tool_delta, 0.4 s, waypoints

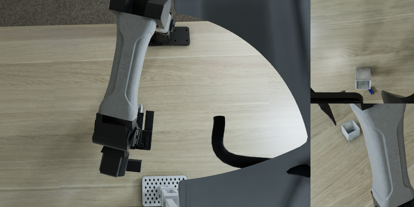R -68 694 182, 2 97 24, -100 0 10, 74. Camera 769, -1 96 29, 100 1 0

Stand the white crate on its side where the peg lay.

R499499555502470501499
